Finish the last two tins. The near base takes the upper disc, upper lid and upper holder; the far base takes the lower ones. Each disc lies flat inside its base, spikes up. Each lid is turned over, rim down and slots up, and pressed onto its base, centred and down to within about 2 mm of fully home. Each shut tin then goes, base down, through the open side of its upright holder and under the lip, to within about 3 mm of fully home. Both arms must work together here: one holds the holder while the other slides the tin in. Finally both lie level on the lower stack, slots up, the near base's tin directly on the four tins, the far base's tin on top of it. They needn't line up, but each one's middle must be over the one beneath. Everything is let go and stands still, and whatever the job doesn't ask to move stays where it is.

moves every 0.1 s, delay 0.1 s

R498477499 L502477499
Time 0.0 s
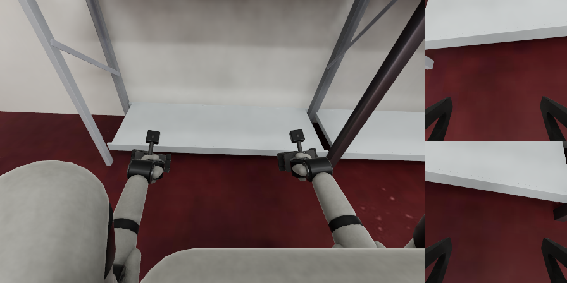C545 R582655386510567574598481504090e576601269 L447656383488566574598518500089e458602266

R495454499500501501500 L506454499500500498500
R493441500501500502500 L506439501
R495443499500501502500 L503441500500499499500
R499444498 L504443499
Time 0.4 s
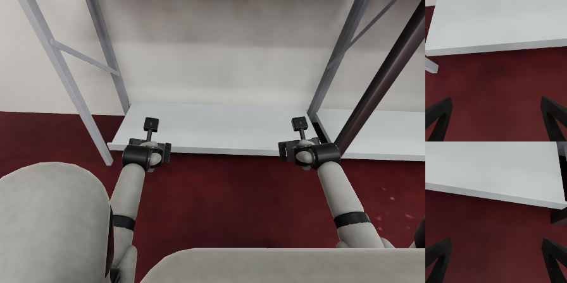C545 R579638385507567574598483505090e577601268 L449640382490567573599515499089e456602265

R497441501500501501500 L505440501501500498500
R496439501e496494516 L505438501
R497439501501501502500e494492519 L504439501501500499500e503492519
R494440501501501503500 L506439501501500498500e504490523
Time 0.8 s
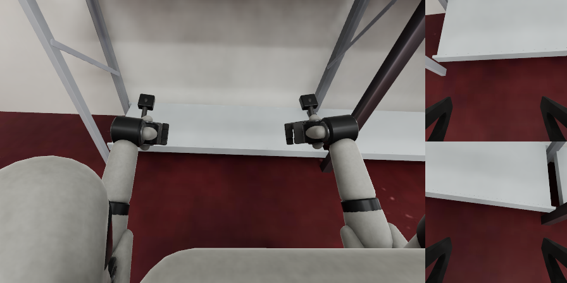C545 R578616384508569572599484505090e578599272 L450617381490568573599514500089e454599269

R494440501 L506439502
R492439501501500502500 L508438502501500498500
R493438501501500503500 L508437501501500498500
R496438502503500502500 L508436501501500497500
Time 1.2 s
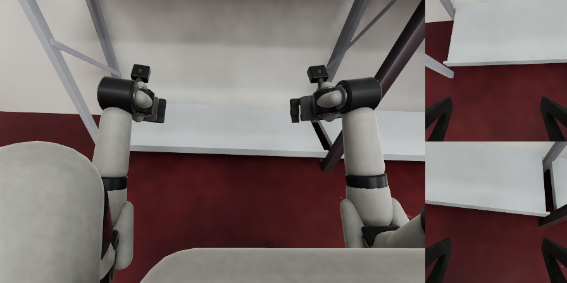C545 R573590383504568573599489505090e578592281 L452592381492568573599511501089e454592278

R501460501500502500500 L504459501
R501461501501500500500 L499458500
R500474498497502500500 L500473499
R498463499501499501500 L503461499502501499500
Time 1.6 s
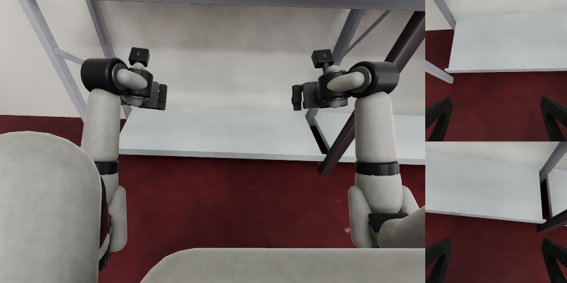C544 R576586381505567574599489503090e581590281 L456587380494568573600510499089e453590280

R499471499500501501500 L503469498499500499500
R498481498497502500500 L503482499
R499472499500501500500 L505471498
R497476497497501501500 L504475498
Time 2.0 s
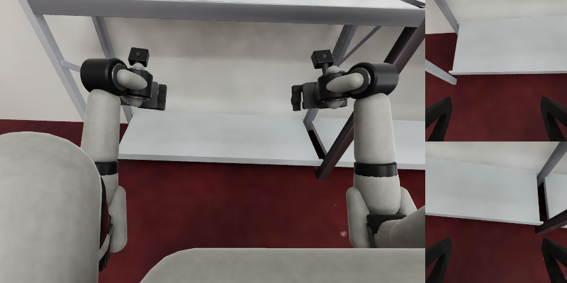C545 R571587381505567574599490503090e575592282 L451589381494568573600510499089e448591281

R497462499501499501500 L504460500502501499500
R497472499499500501500 L504469499499499499500
R499482498497502500500 L503481499
R499471499500501501500 L504469498
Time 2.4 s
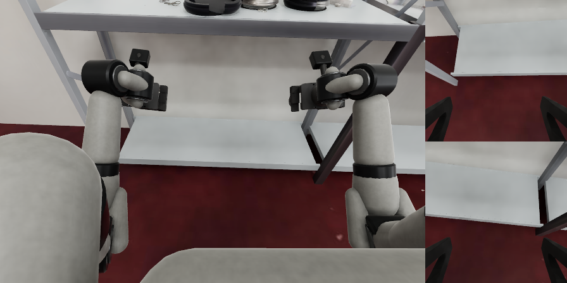C545 R574584386503567574599491504090e580588286 L456585383493568573600509500089e454588284

R497477498497502501500 L503475498
R496463499501500501500 L504460500502501498500
R497472498499500501500 L504469499499500498500
R498483498496501500500 L503482498
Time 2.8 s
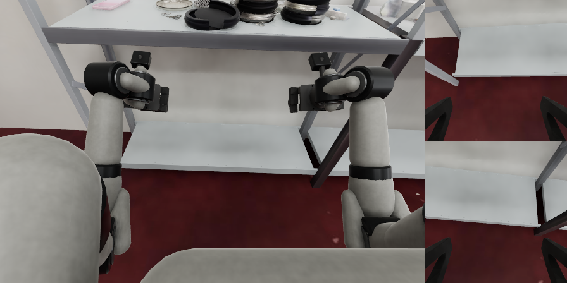C545 R572586381504567574600492502090e576592281 L456588381496568573600508498089e452591281

R498473499499500501500 L504469498
R497476497497502501500 L503475498
R497462499502500501500 L504461500502500499500
R498472498499501501500 L504469499499499499500
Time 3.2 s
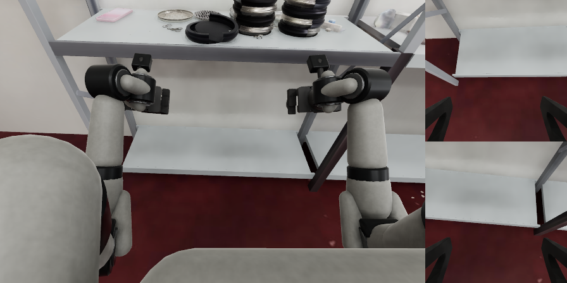C545 R568588381502567574600493503090e573592281 L454589379496569572600507499089e451591280

R498482498496502500500 L503482499
R497472499499500501500 L503469498
R497476497497501501500 L503475498
R496463499502499501500 L505460500502501499500
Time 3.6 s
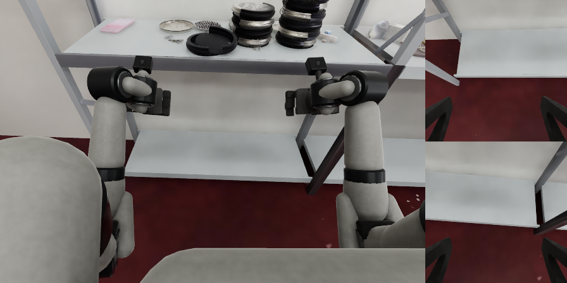C545 R570596378501568574600494504090e575599279 L457597376495569572600507500089e455598277

R498472499499501501500 L504469499499499499500
R499482498496502500500 L504482498
R497472499499500501500 L504469498
R497476497497501500500 L503475498
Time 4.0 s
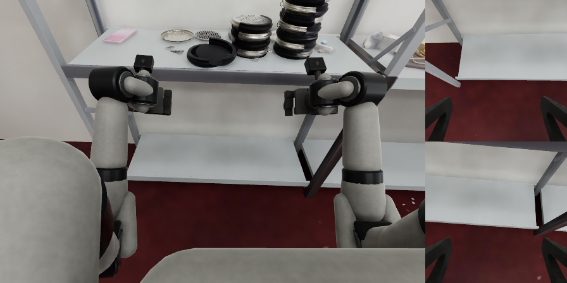C545 R566592381501568573600495503090e571596282 L455593380495569572600506501089e453595280

R497462499502500501500 L504460500502501498500
R497472499500501501500 L503469499499500499500
R498482498496502500500 L503481498
R497473498499500501500 L504469498498499499500
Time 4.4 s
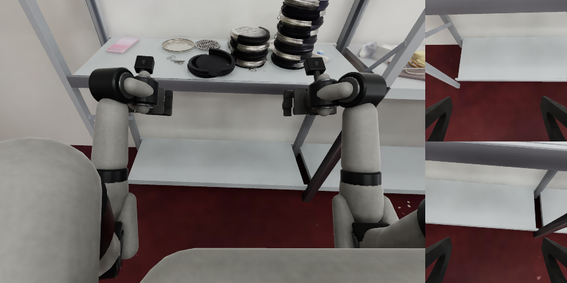C545 R569593381501568574600496502090e574596281 L460594380497569572600505499089e458595281

R497475498497501501500 L504474498
R496462499502500501500 L504460500502500498500
R497472499499500501500 L502469499499499499500
R498484498496501500500 L502482498
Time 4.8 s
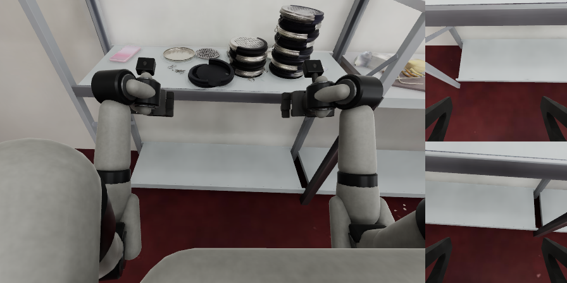C545 R568592380501567574600497502090e573596281 L461593380498569572600504500089e459595280

R497473498499500501500 L504470498
R497476497497501501500 L503475498
R496462499502500501500 L504460500502501499500
R497471499499501501500 L504469499499500499500
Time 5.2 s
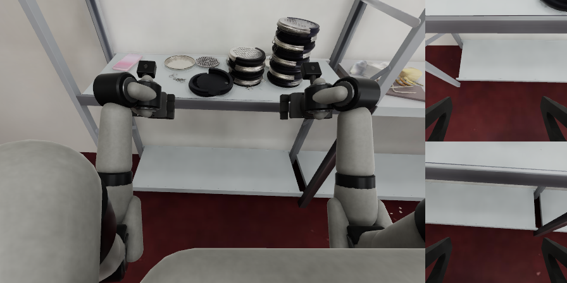C545 R566594381499568573600498503090e571597281 L460595380498570571600503500089e459596280

R499483498496501500500 L504481499
R498473498499500501500 L504469498
R498476497497501500500 L503473498
R496462499502500501500 L504460500502500499500
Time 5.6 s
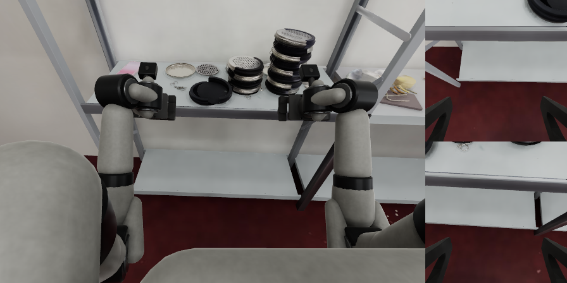C545 R563595380499569573600499503090e568597280 L459596379498570571600502500089e457596279

R496471498497501501500 L503469499499499499500
R496462499502500501500 L504460499502501498500
R497473498499501501500 L503469498498499499500
R498483498495502500500 L502482498
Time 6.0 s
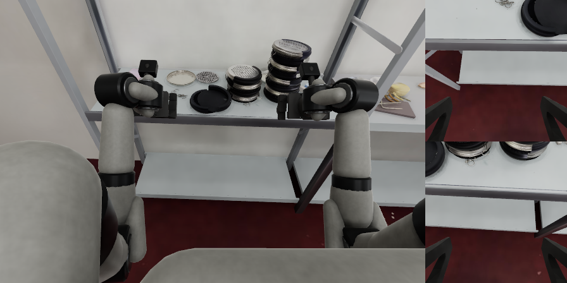C545 R563593386497567574600500503090e568598286 L461593384499569573600501501089e460596284

R499495498495501500500 L502493498497499500500
R500499498496501500500 L502498498
L502499499
R500502498 Le504501500
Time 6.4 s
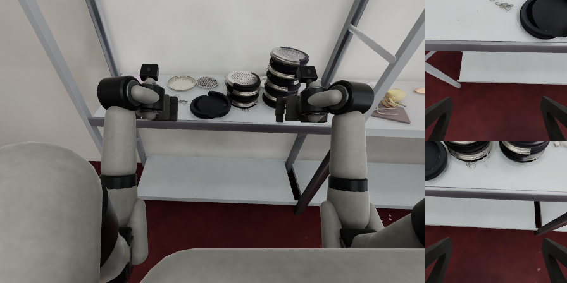C545 R564596379499569572600500501090e568598279 L463597378499571571600501500089e461597279

R500502499 Le504502502
R500503499 L503500499
R500502499 L503499499
hold
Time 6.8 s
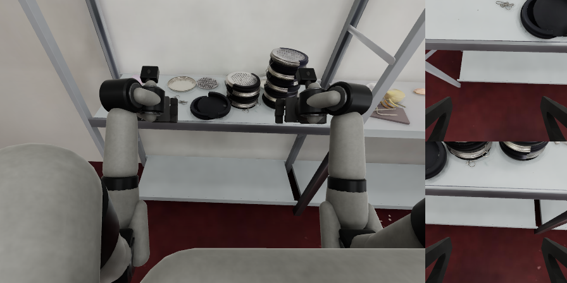C545 R564598379499570571600501501090e568598279 L463599378499571571600501501089e462598278

hold
hold
hold
hold
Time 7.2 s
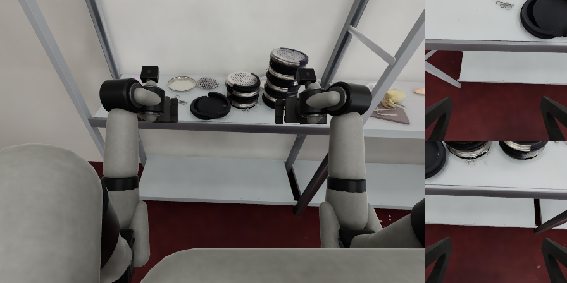C545 R564598379499570571600500501090e567598279 L463599378499571571600501501089e462598278

hold
hold
R493500498495494498500 L501498494503507502500
R486501495490488497500 L502497488505515505500
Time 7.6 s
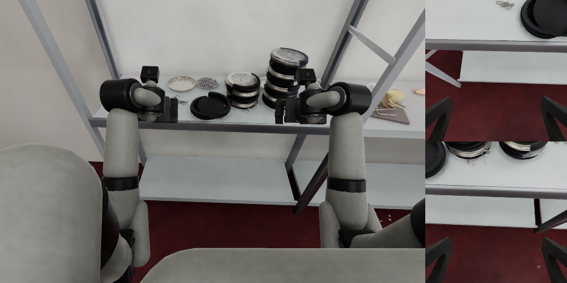C545 R563599378499571570600500502090e569597279 L464599378500570571600501499089e460597276

R484496494488485496500 L499497483505518507500
R485487497488485496500 L498495482505517507500
R485488497488485496500 L501493482506518507500e457463462
R487488496488486495500 L501495482506518507500
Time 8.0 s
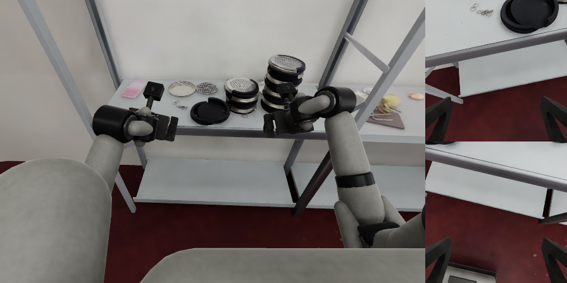C545 R551613373486583553596499527090e577594279 L462609368515563576596510473089e438598258

R487489496489485495500 L498495483506517508500
R489492497490486495500 L497496484506517508500
R490492497491486494500 L499498483506518508500
R489493497493484494500 L500499483506518507500
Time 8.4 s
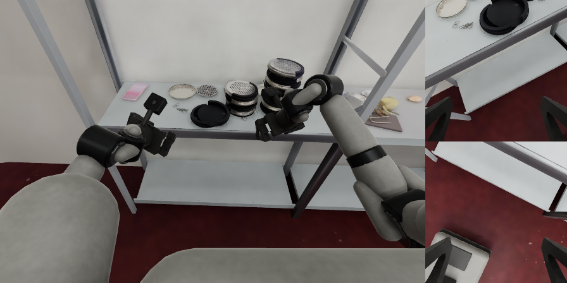C546 R544611374483591538589498545090e584577290 L461605366526559576587520454089e425587251

R489492498494482496500 L500500483506518507500e473471478
R494491501496483495500 L501499483506518507500e476471480
R496490502498483495500 L503500481505518507500
R492490502499483496500 L504500481505518506500
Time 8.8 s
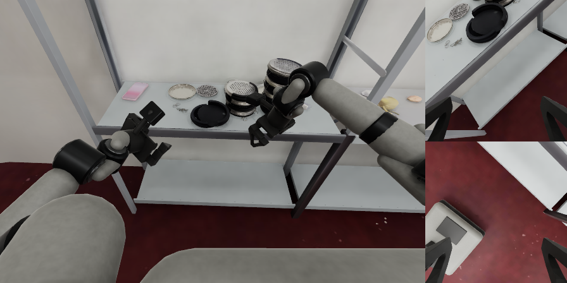C546 R539613370482596522574498567090e590557297 L461603360540555574570534437089e416578242

R492491500499482496500 L504501481505518506500
R491491500499482495500e494455508 L502500482506518507500
R491492500499482495500e491459507 L501501483506518507500
R491490502500482496500 L500501483505517506500e496490489
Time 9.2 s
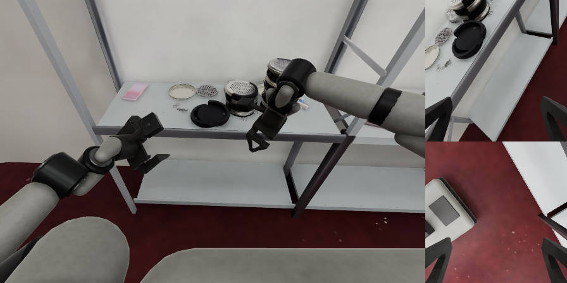C546 R536614367484598513554497584090e589542300 L464602353554552566549545425089e414574235

R486491500499481497500 L501499483505517506500e497491491
R487494497498480496500 L502499483506518506500
R487494497498480496500 L500500490504511504500
R486494497499481496500 L497500498501502502500
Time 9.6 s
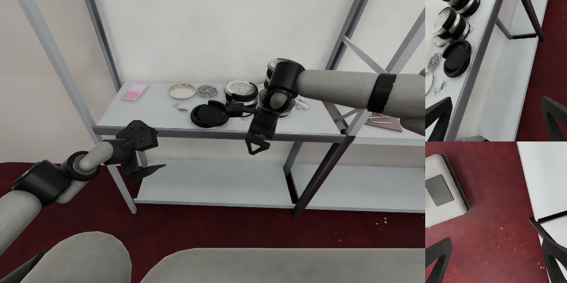C546 R532614365488599507530497595090e585532302 L465602346564552556526554420089e413572231

R487494498499483497500 L499498501
R489495497498485497500 L498498501
R492495498498487497500 L499498501
R492495498499488498500 L499498501
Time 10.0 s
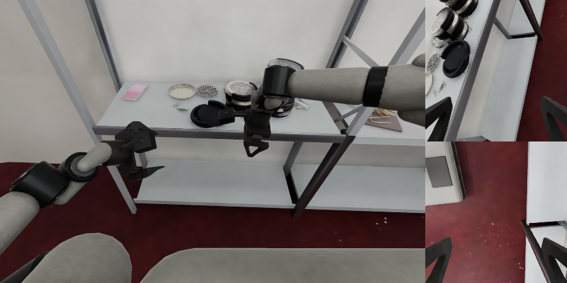C546 R528614364493600502508499600090e581528303 L464602346564552556526554420089e413572231

R492496497499488498500 L500498501
R492497497498488497500 L499498501
R493496498499491498500 L499498501
R495495500500496500500 L500498501
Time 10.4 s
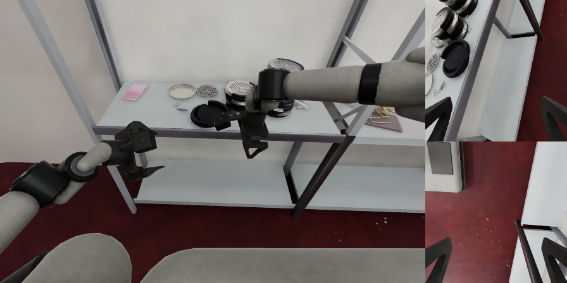C546 R526615362496600499492500600090e579526303 L464602346564553556525555420089e413572231

R498495500
R498496500
R498496500
R498496500
R499496500
R499496500
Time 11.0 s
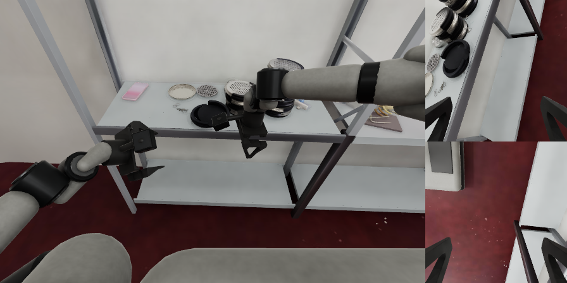C546 R525614362496600499490500600090e578526303 L464602346564553556525555420089e413572231

R499497500
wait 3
B505501500
B509503500
B514504500
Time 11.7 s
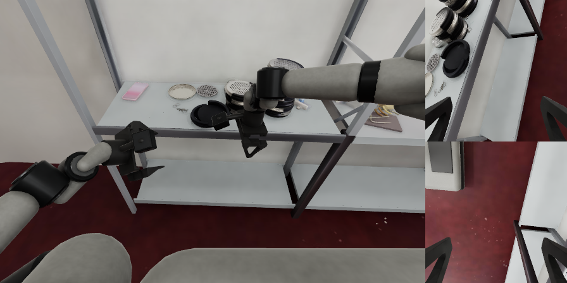C546 R525614363497600499490500600090e578525304 L464602346564553556525555420089e413572231

B517505500
B519506499
B519506499
B519506500
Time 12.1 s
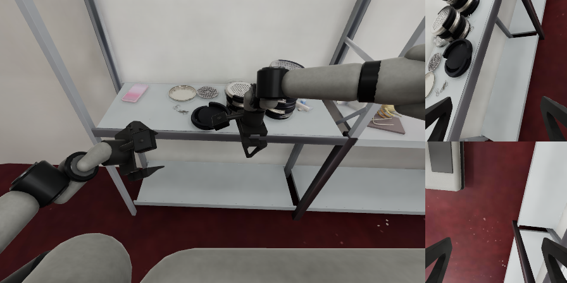C545 R529617367496600499491500600090e582529308 L468606351564553556524555420089e417575236

B519506500
B519506499
B519506499
B519507500
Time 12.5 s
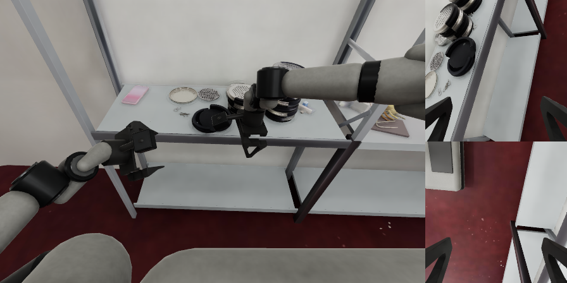C545 R528615361496600499491500600090e581526301 L467603345564553555524555420089e415573230

B519507499
B519507499
B519506499
B518506499
